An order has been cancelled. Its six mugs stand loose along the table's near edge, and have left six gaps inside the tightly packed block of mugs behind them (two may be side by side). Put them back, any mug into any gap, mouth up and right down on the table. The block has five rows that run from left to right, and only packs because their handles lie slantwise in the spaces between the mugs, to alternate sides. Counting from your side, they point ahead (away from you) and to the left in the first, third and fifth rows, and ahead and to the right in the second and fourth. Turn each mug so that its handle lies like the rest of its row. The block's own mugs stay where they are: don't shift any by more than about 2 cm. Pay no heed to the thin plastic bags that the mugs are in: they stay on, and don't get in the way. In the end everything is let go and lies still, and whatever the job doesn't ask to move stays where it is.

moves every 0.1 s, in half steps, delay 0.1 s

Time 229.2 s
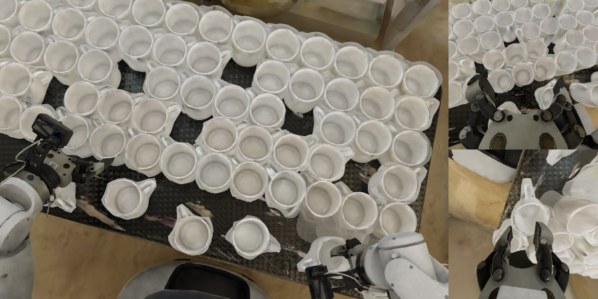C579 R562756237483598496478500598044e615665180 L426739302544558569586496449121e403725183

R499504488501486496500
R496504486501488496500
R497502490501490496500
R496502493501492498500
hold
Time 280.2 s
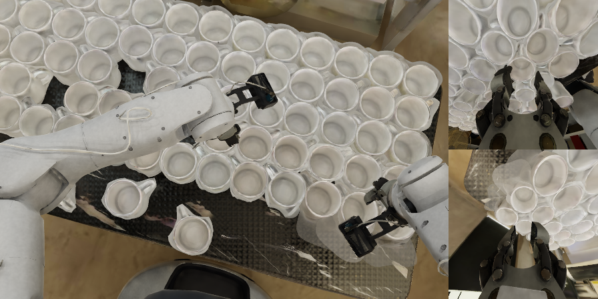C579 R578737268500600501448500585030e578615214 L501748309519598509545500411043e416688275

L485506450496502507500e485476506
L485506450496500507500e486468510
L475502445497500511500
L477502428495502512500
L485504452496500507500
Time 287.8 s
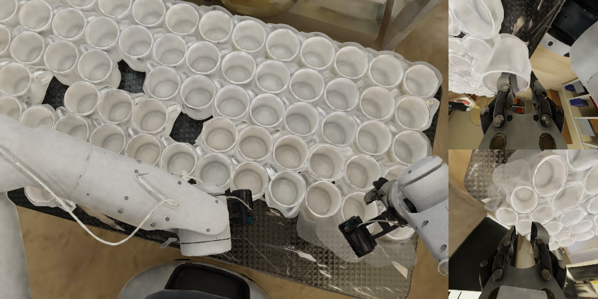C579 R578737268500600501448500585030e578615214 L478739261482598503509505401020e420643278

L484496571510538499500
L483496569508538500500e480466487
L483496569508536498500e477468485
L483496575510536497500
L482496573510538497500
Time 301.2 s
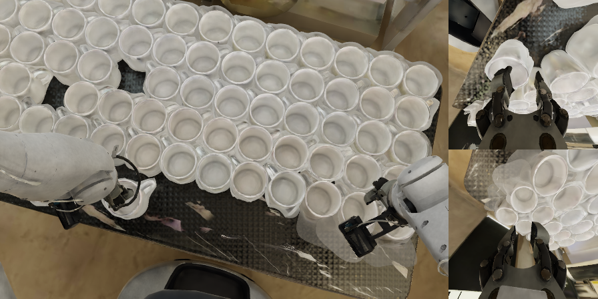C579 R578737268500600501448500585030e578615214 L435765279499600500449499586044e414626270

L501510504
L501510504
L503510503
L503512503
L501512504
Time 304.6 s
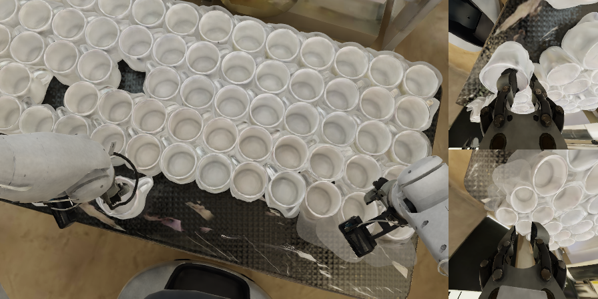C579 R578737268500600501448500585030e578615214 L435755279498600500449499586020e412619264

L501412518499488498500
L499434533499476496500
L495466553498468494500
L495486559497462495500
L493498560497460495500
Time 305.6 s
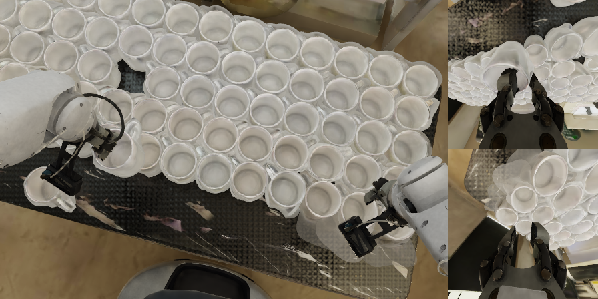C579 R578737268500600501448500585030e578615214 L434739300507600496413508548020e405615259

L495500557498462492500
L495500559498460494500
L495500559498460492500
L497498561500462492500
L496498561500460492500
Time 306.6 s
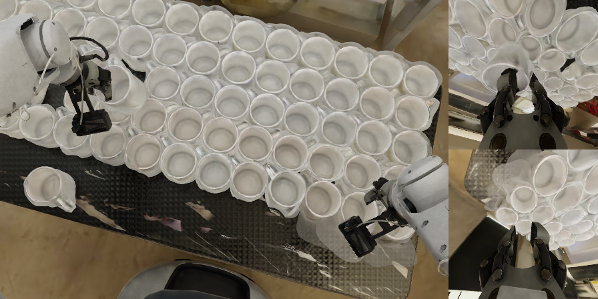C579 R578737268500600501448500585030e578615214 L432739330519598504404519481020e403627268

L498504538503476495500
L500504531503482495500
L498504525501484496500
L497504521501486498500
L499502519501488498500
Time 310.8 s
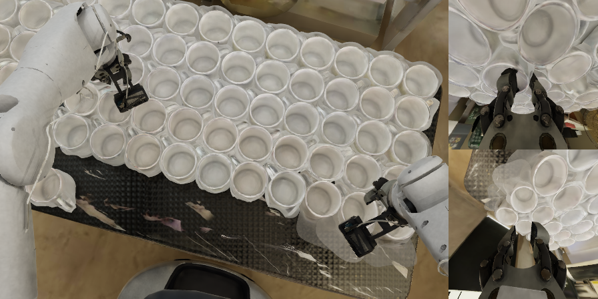C579 R578737268500600501448500585030e578615214 L433763343501600499412500453020e421655280

L501520502
L500514500
L502512499
L502514501
L501514502
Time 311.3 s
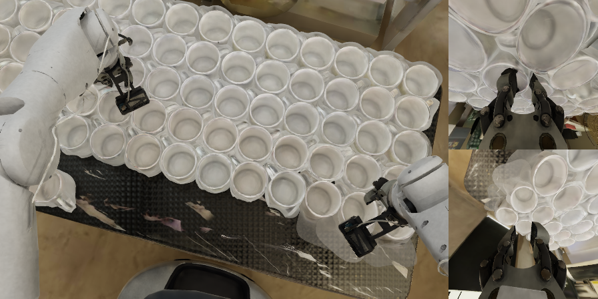C579 R578737268500600501448500585030e578615214 L433767343500600499412500453020e422658280

L500514500
L502512499
L502508499
hold
hold
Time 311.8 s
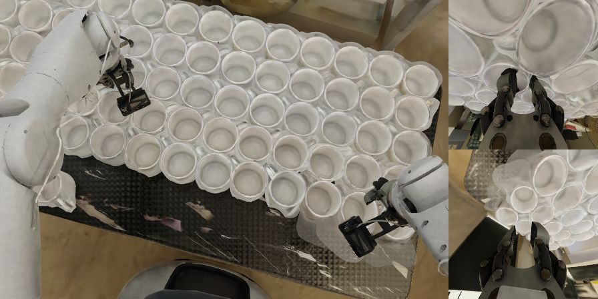C579 R578737268500600501448500585030e578615214 L433769343500600499412500453020e422660280

hold
L500502500500500500514
L500504500500500500511
L500504500500500500508
L499506498
L499504498
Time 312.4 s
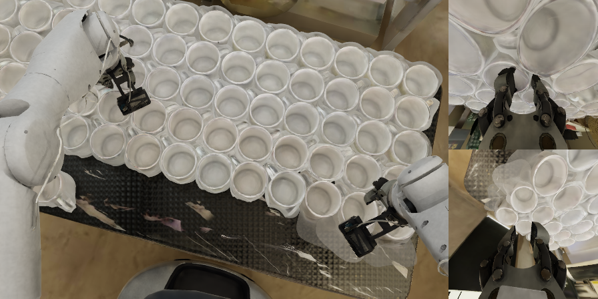C579 R578737268500600501448500585030e578615214 L433769344501600500412500452030e422660280

L501504496
L501502496
L501502496
L501504496
L500504494
L500504494
L499504496
L499502496
L499502496
L499504496
L499504496
L499504496
L499482496
L499462496
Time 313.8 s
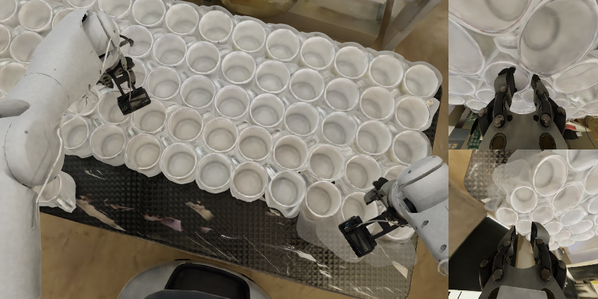C579 R578737268500600501448500585030e578615214 L434769344501600500412501453030e422659280

L491430490
L487412483
L475424467501496502514
L467450453501496502514
L461466438496494501510
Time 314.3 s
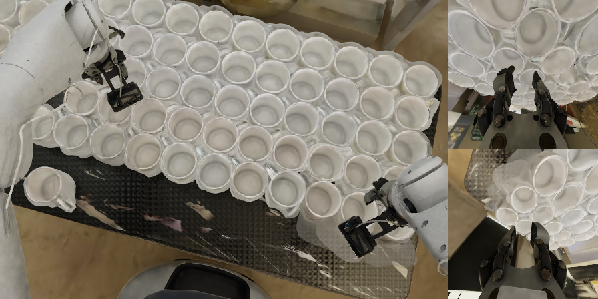C579 R578737268500600501448500585030e578615214 L431753340500600501412500452038e416644277

L475478459
L474492457498496501500e453476479
L464500443500496500500e439476473
L459502430498494499500
L473500453
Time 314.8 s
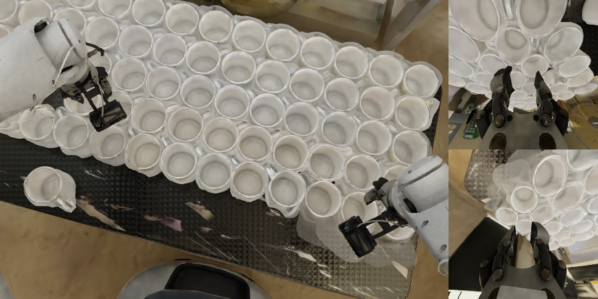C579 R578737268500600501448500585030e578615214 L423749328500600500415500448044e404634271

L473502453498496501500
L464502443500494500500
L456504429498492501500
L473502451
L475502451498496501500
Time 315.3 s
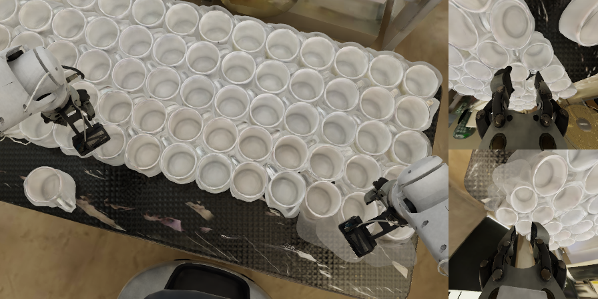C579 R578737268500600501448500585030e578615214 L415749316500600500417500444044e394629264

L464502443498496501500
L456504429498494499500
L471502454
L475506453498496501500
L467508445499496502500
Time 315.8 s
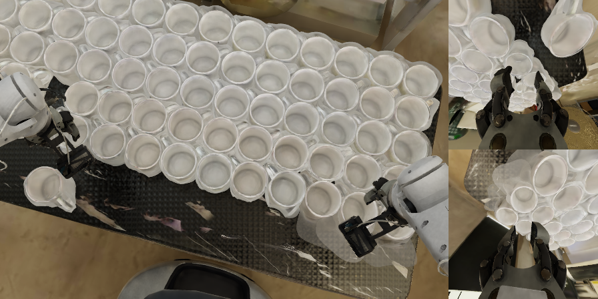C579 R578737268500600501448500585030e578615214 L407749304500600500419500441044e385627256

L460514428498494501500
L473508453
L475512453498496499500
L467516447498496501500
L461522432498494501500
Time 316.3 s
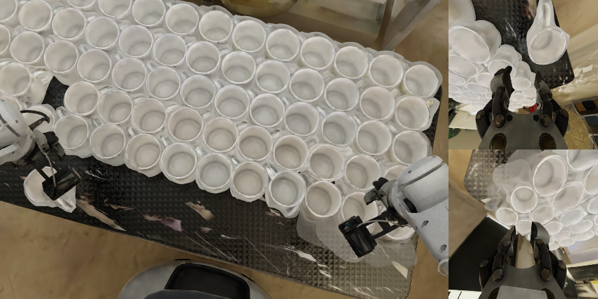C579 R578737268500600501448500585030e578615214 L399751292499600500422500438044e378625249

L475514453
L481514460498496499500
L480512464
L479514460498496501500
L483510465
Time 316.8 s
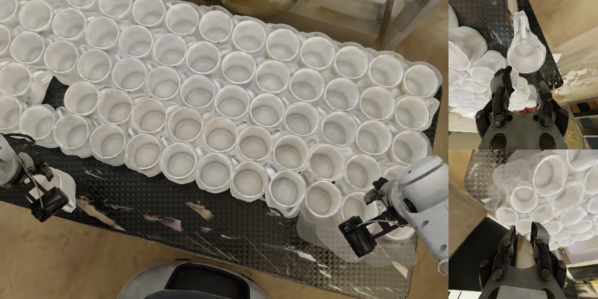C579 R578737268500600501448500585030e578615214 L392755282500600500424500435044e375624244

L488510470
L489508476
L491506482498498501500
L494504485
L496506486
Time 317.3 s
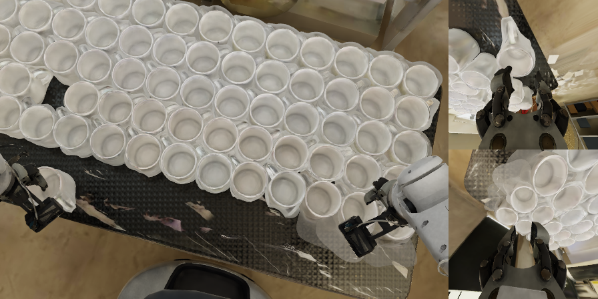C579 R578737268500600501448500585030e578615214 L389756277500600499425499434044e374624242

L496508486
L494508485
L496508485
L499506488
L502504491
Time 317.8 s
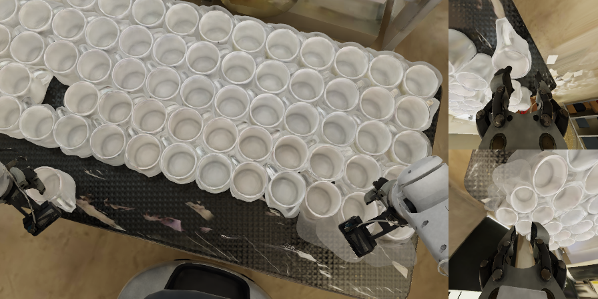C579 R578737268500600501448500585030e578615214 L388758276499600499425499433044e374624242

L502504493
L500504494
L500502494
L500502494
L500502494
L501502496
L501502496
L501502496
L501502496
L501502496
L501500496
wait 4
L500512500500496500500
L500524500
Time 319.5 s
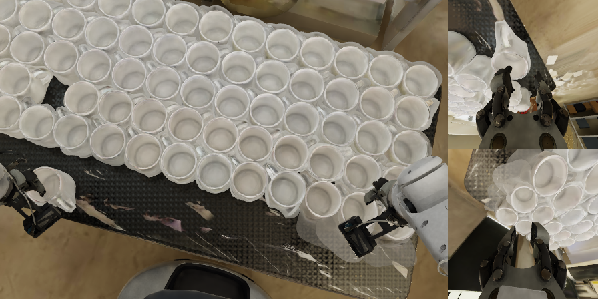C579 R578737268500600501448500585030e578615214 L388758275500600499425499433044e374625242

L499534498
L498532501
L498526501
L499520502
L498518501
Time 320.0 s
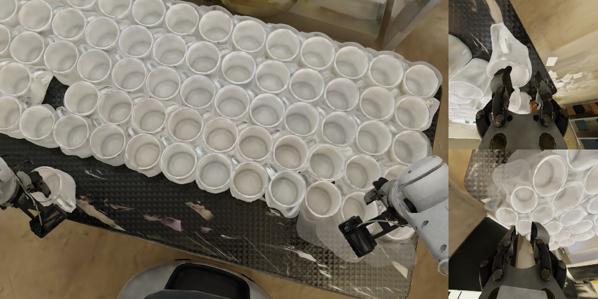C579 R578737268500600501448500585030e578615214 L389765274500600499426499432044e371631244

L496512501
L496510501
L497512503
L498514501
L496514501
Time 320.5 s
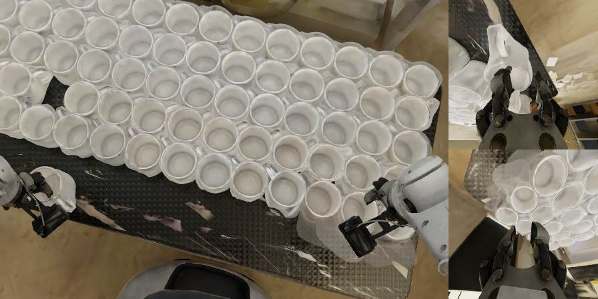C579 R578737268500600501448500585030e578615214 L389768274500600499426499432044e370634244

L497508503
L497504503
hold
Le506496507
Le506496507
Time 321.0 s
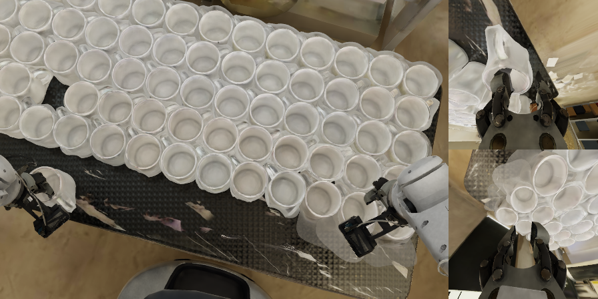C579 R578737268500600501448500585030e578615214 L389769274500600499426499432044e369635245

L497500503
L497500503
L497500503
L497500503
L497500503
L497500503
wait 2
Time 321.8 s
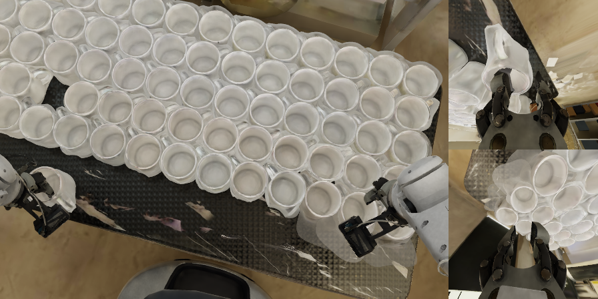C579 R578737268500600501448500585030e578615214 L388769274500600499426499432044e370635245

hold
L498500501500498500494
L500500500500498500494
L499500498500500500488
L499500498500500500488
L502500499500500500488
L502500499500500500488
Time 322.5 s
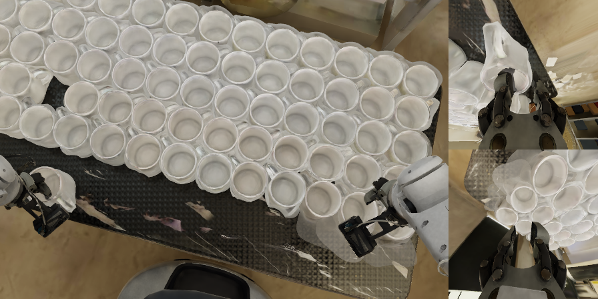C579 R578737268500600501448500585030e578615214 L388769275499600499427499432029e370635245

L502500499500500500488
L501500498500500500488
L501500498499500498489
L501500498499500498494
L501500498500500500494
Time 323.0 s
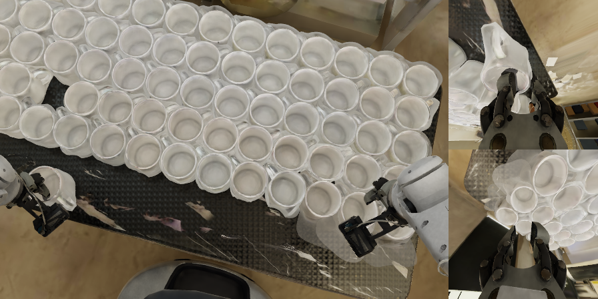C579 R578737268500600501448500585030e578615214 L388769275499600499427499432019e370635245

L502500499500500500494
L502500499500500500504
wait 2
L502482499
L502466499
L504432507501496498500
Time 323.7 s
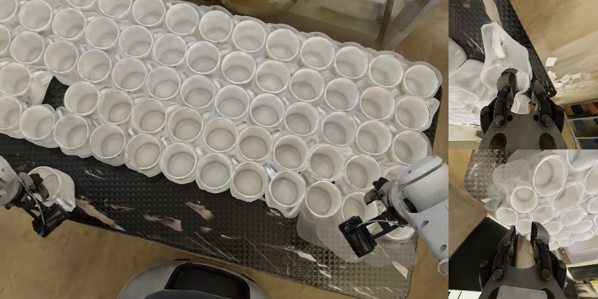C579 R578737268500600501448500585030e578615214 L388767274499600499427498431019e371632245

L506410513501492498500
L506398538506480498500e547416473
L508398552508470498500e546426469
L507412558510466497500
L508428560509464496500
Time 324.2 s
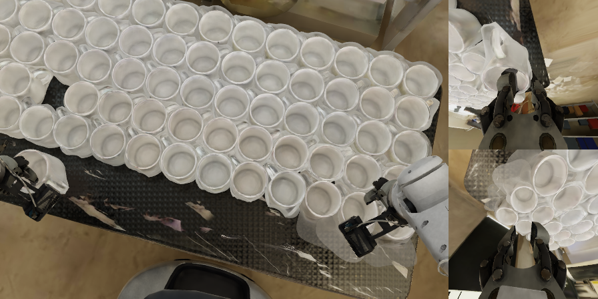C579 R578737268500600501448500585030e578615214 L390746281501600501441502420019e379616240

L509460564509464496500
L507482566510464497500
L510496560508464498500
L511500557508464498500e507510527
L512500559510464497500e512510530
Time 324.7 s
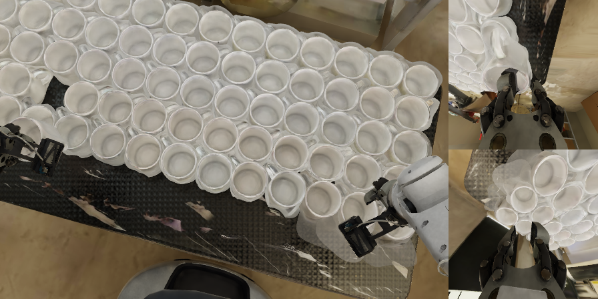C579 R578737268500600501448500585030e578615214 L392739296502600509471509405019e380615240

L508500560508464500500
L508498560509464502500
L510498560511464501500
L510498560509464502500
L508500560509464502500
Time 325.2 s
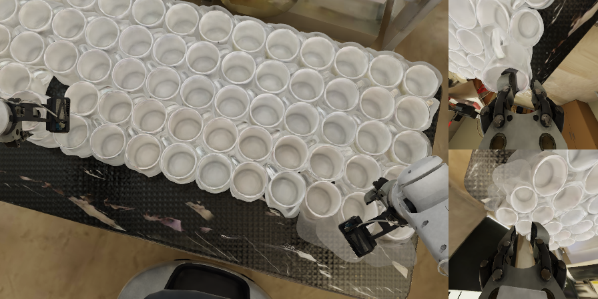C579 R578737268500600501448500585030e578615214 L394739310498599516505516401019e384618247

L507502558509466502500
L507506548507470502500
L506504540505478503500
L504504532504484501500
L503504528504486501500
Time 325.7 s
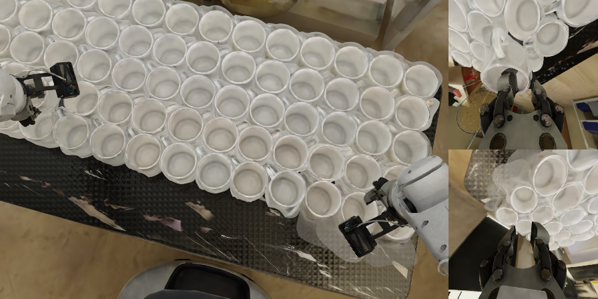C579 R578737268500600501448500585030e578615214 L396740321492598520530521407019e389621255

L502504522505488503500
L501502520503490503500
L500502516502492501500
L501502518502492501500
L502500514502494501500
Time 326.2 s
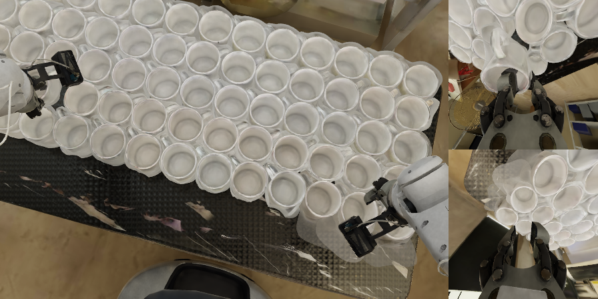C579 R578737268500600501448500585030e578615214 L396741326489597521539523411019e391623258

L502502514502496501500e497508505
L499504513502494501500
L500502508
L499500504
L499498504
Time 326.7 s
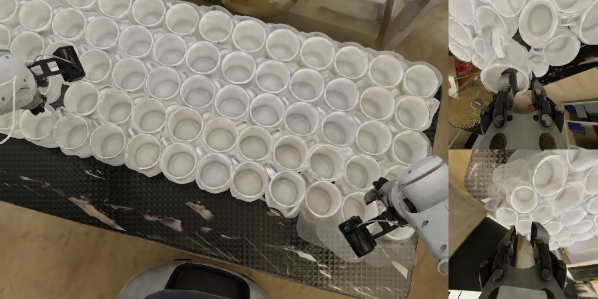C579 R578737268500600501448500585030e578615214 L396742327487597521542524413019e392624260

L499498504
L499498504
L499498504
L499498504
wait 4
L500512500
L500524500502502501500
L501528498
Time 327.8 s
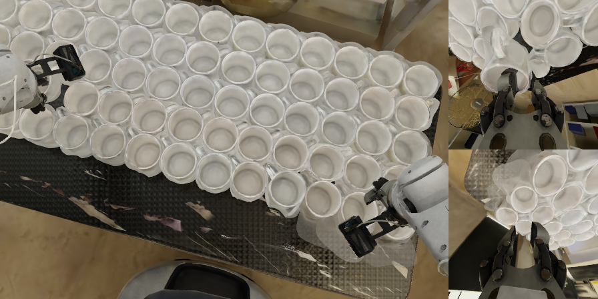C579 R578737268500600501448500585030e578615214 L396743328487597522542526413019e392625260

L503524495
L506518490
L505514488
L509514485
L510516483
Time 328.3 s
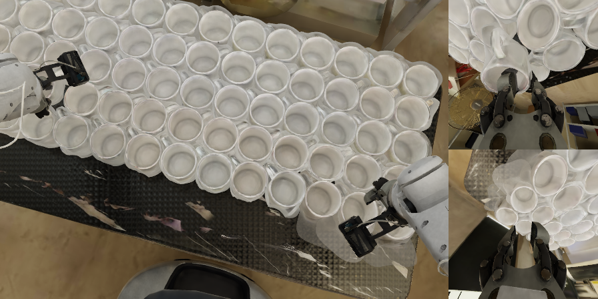C579 R578737268500600501448500585030e578615214 L397748327486596523542526413019e392627262

L504518493493502496500
L501520502488502493500
L490524515480498489500
L486528524475498484500
L484542525477498485500
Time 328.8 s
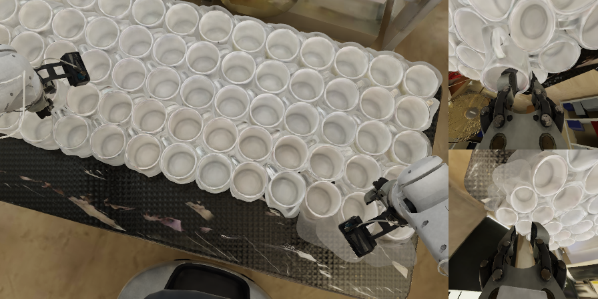C579 R578737268500600501448500585030e578615214 L397753327494599511542513410019e393632265

L487550520481500491500
L494538508488500495500
L499532504e499536511
L502530499e495528505
L501530498
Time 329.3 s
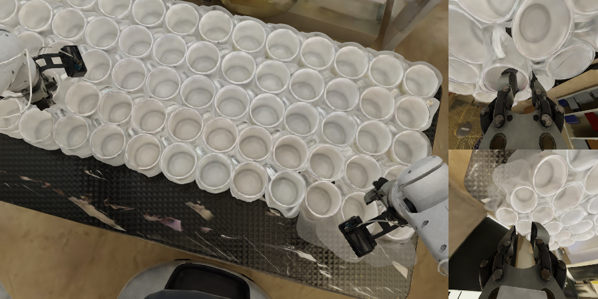C579 R578737268500600501448500585030e578615214 L395762331500600501543501410019e396645272

L499524498
L500520500
L502514499
L502510499
L502510499
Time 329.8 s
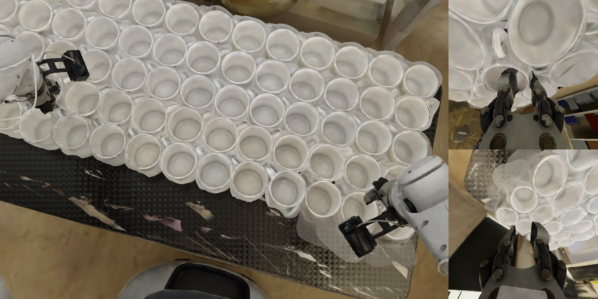C579 R578737268500600501448500585030e578615214 L395767330500600500543500410019e396649273

L502512499
L502514499
L502510499
L502506499
L502502501
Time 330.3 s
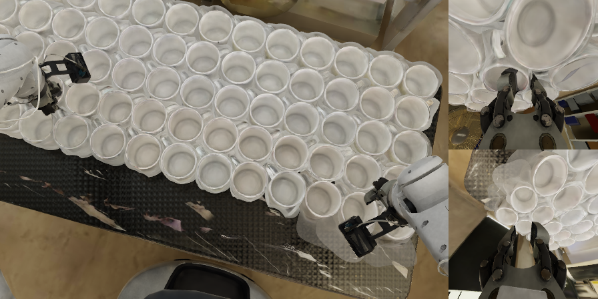C579 R578737268500600501448500585030e578615214 L395769330500600500543500410019e396651273

hold
hold
hold
hold
L502502499498500501514
L500502500498500501512
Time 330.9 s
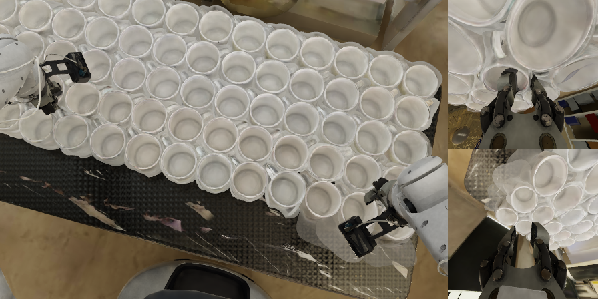C579 R578737268500600501448500585030e578615214 L395769331500600501543501410021e396651273

L499502498500500500508
L499502496
L498502494
L498502494
L498502494
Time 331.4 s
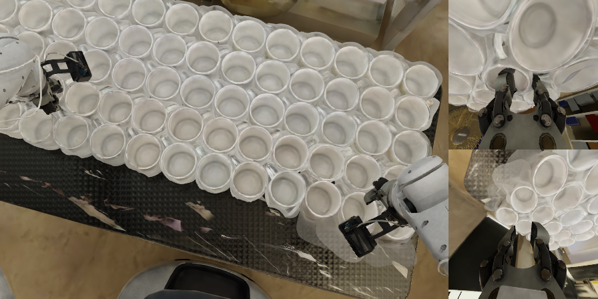C579 R578737268500600501448500585030e578615214 L395769331500600501543501410030e397651274

L498502494
L498502494
L497502497
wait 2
L499482498
L499460498
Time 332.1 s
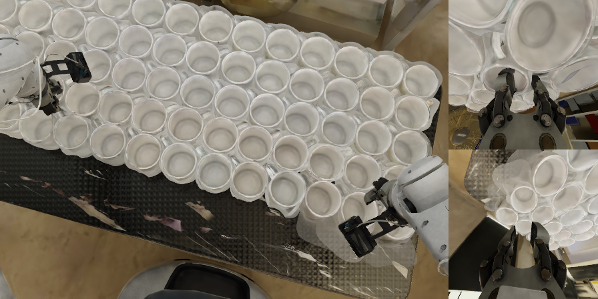C579 R578737268500600501448500585030e578615214 L395769330500600500543501410030e396650273

L501424502
L501400502
L502388506499500498500
L503388505e467452461
L503412505e468468467
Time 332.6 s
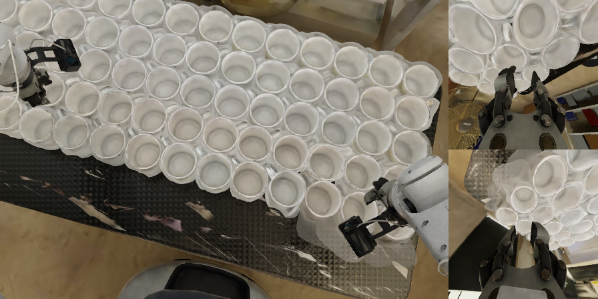C579 R578737268500600501448500585030e578615214 L394749330499600499543499410030e393638268

L510436506
L506468500
L500488500
hold
hold
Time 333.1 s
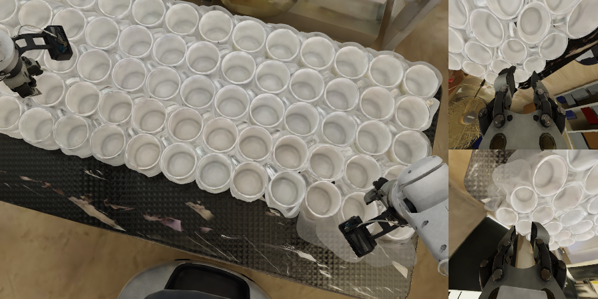C579 R578737268500600501448500585030e578615214 L395738331500600500543500410030e389633263

hold
hold
hold
hold
hold
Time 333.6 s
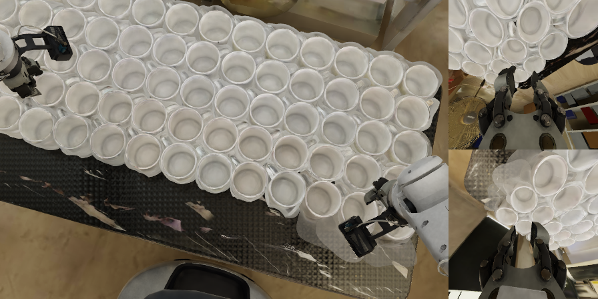C579 R578737268500600501448500585030e578615214 L395738331500600500543500410030e389633263

hold
hold
hold
hold
hold
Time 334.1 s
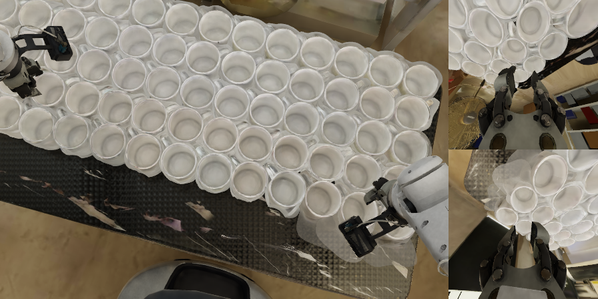C579 R578737268500600501448500585030e578615214 L395738331500600500543500410030e389633263

hold
